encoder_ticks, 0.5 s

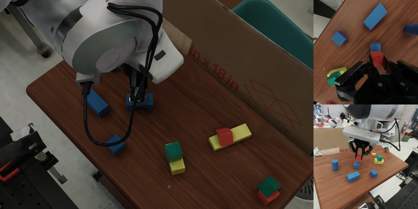R joints 23 33 -13 -118 14 151 43, 580 98 68, 1 1 -100, 68 74 1, 29. Camera 328 -243 792, 31 36 -88, 75 -66 0
2305,2426,1903,701,2206,3768,2533,29

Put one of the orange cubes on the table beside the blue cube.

2172,2288,1945,465,2130,3870,2059,0
